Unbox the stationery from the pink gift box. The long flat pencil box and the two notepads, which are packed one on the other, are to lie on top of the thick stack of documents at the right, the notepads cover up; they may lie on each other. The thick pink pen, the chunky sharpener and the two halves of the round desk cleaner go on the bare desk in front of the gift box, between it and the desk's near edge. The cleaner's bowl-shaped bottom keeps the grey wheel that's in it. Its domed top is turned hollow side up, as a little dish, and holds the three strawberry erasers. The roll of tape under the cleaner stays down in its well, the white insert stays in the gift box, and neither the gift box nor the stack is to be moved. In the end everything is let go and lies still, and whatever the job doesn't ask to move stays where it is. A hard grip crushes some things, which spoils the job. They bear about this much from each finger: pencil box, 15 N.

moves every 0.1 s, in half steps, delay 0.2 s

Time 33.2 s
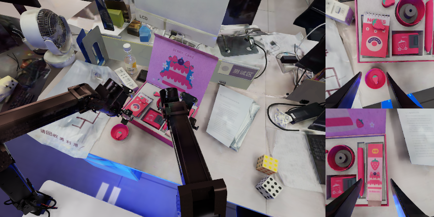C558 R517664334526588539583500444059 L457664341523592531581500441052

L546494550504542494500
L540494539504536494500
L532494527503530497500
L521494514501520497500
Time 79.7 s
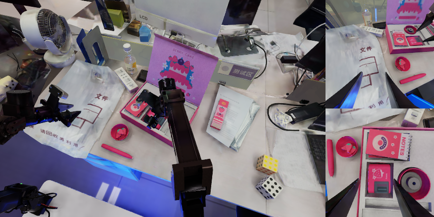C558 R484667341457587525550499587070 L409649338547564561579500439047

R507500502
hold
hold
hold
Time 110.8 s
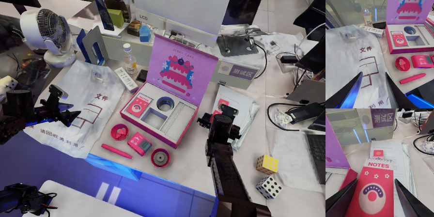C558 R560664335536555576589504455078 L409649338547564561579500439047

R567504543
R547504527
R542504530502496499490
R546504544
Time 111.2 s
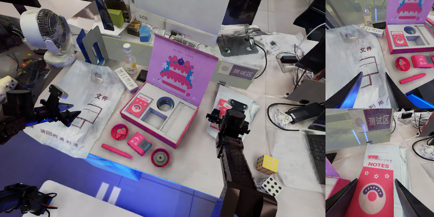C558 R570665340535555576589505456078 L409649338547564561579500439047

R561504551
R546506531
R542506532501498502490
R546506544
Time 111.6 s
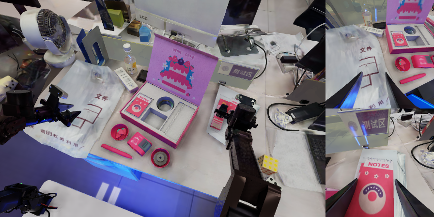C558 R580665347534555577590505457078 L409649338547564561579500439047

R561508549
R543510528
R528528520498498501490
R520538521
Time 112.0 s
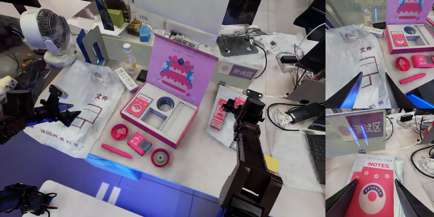C558 R589666354532555577590506458078 L409649338547564561579500439047

R518544522
R513528515
R508516512
R504514513506498498490
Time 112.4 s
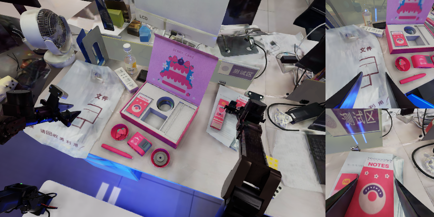C558 R593674356531558575591506458078 L409649338547564561579500439047

R504518511506498498490
R503518508
R502512506
R502512506
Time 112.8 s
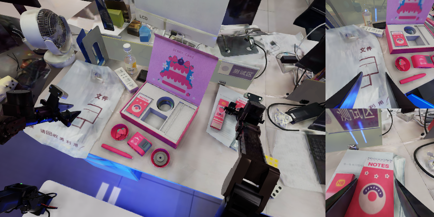C558 R593677356531557576591506459078 L409649338547564561579500439047

R503516508
R502520506
R502516506
R502508506
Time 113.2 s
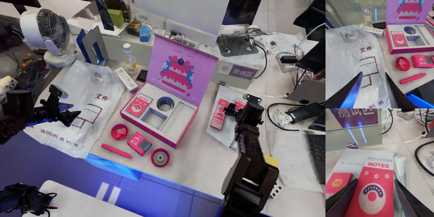C558 R593679357531557576591506459078 L409649338547564561579500439047

R502502506
R502502506
R502502506
R502502506
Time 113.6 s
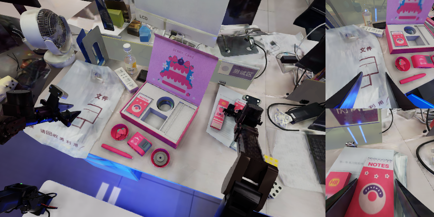C558 R593681357531557576591506459078 L409649338547564561579500439047

R501502504
hold
hold
hold
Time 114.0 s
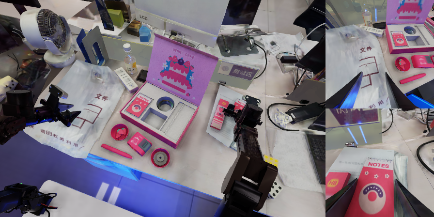C558 R593681357531556577591506459078 L409649338547564561579500439047

hold
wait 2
R501498502500500500514
R501498502500500500510
R500500500501500502507
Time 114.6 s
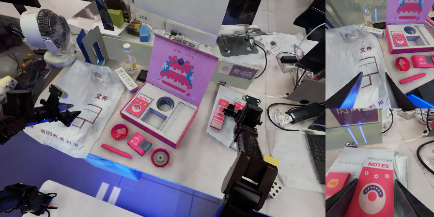C558 R593681357531556577591506459078 L409649338547564561579500439047

hold
hold
R499504498
R494456489
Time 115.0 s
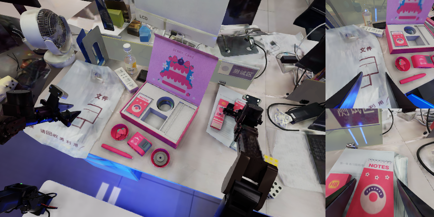C558 R593681358531555578591506459086 L409649338547564561579500439047

R491410480
R470404472
R451426472
R437464470498502501500
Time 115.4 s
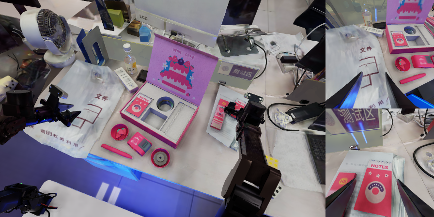C558 R592672355531556577591506459086 L409649338547564561579500439047

R431484470
R433486470
R432490472501504497500
R454490482
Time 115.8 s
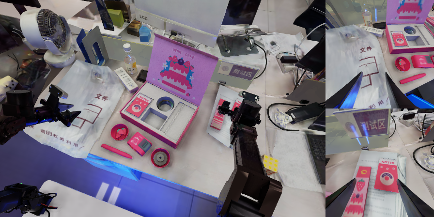C558 R580665350530556577591506460086 L409649338547564561579500439047

R453488484
R443490481502506499500
R430492479
R449492487
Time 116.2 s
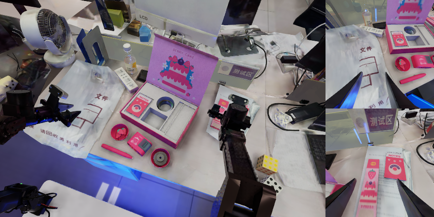C558 R569665345532557576591505459086 L409649338547564561579500439047

R454492490
R444494491504506499500
R427494490503506497500
R446494495
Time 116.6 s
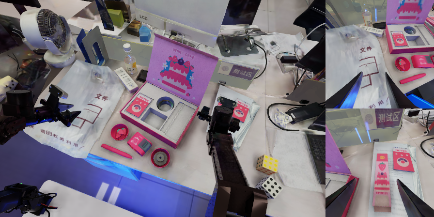C558 R558665343532556576591504458086 L409649338547564561579500439047

R453492499
R444494502502506499500
R429496501
R447498499
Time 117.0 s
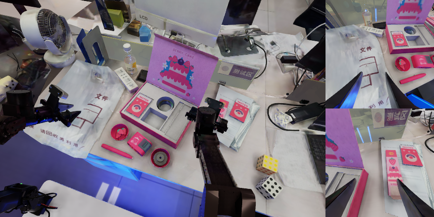C558 R546665342534555576590504457086 L409649338547564561579500439047

R454498502500506500500
R446500508499508498500
R430502511499506498500
R449506504
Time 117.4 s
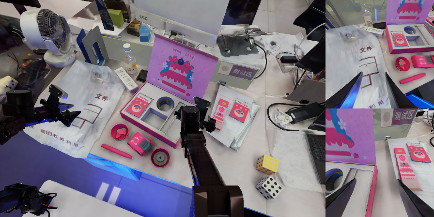C558 R534664344535555576590504456086 L409649338547564561579500439047

R456506506497506499500
R447504511499508498500
R429506513499506498500
R450504508
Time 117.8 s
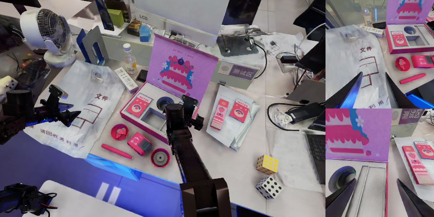C558 R523665346536554576590503456086 L409649338547564561579500439047

R456504508497506499500
R447502511497506499500
R432506512497506499500
R449506506
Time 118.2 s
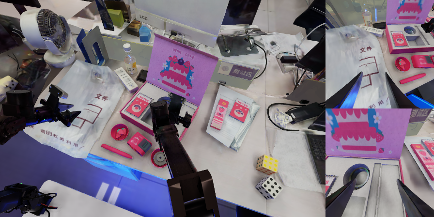C558 R511665349537554575589503455086 L409649338547564561579500439047

R458506506499506496500
R449504511499508496500
R431504514499506496500
R449504506
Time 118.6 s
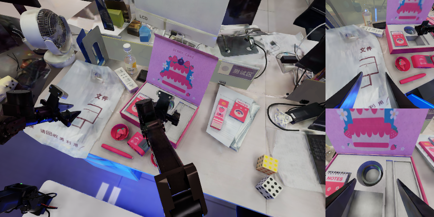C558 R500666352538555575589503454086 L409649338547564561579500439047

R457504504499506496500
R451502510499508496500
R438504510499506496500
R451506504
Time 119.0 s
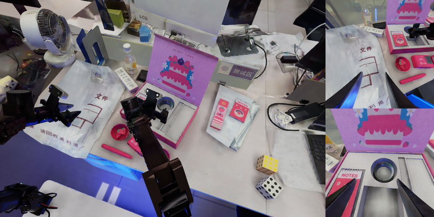C558 R488667355539554575588502453086 L409649338547564561579500439047

R467506502499506496500
R474502504499506496500
R472502503499506496500
R475502500
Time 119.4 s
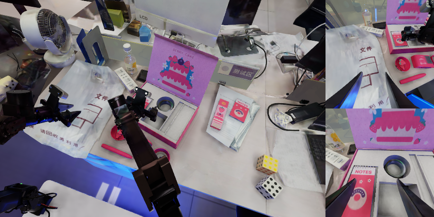C558 R478668357539554574588502452086 L409649338547564561579500439047

R483502499499504496500
R489500499499504496500
R491498499501504496500
R491500497501504496500
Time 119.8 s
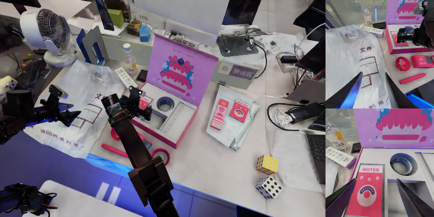C558 R472668359539555574588502452086 L409649338547564561579500439047

R491500497499504496500
R491498499
R497498497499504496500
R501500496500504494500
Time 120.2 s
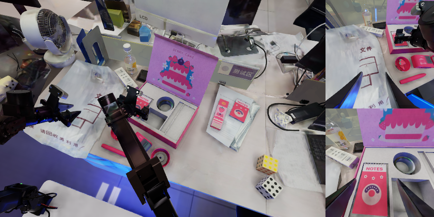C558 R469668359540555574587502451086 L409649338547564561579500439047

R504500494501502496500
R505498496
R505494496
R504486499
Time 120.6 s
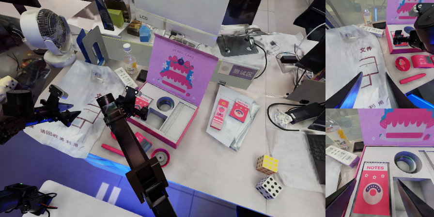C558 R469670359541555573587501451086 L409649338547564561579500439047

R504488499
R504492499
R501496497
hold
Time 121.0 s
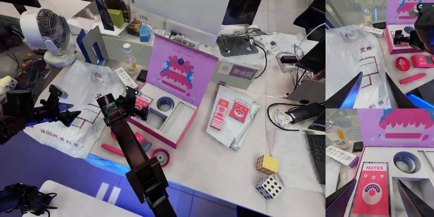C558 R469669359541554573587501450086 L409649338547564561579500439047

hold
hold
hold
hold
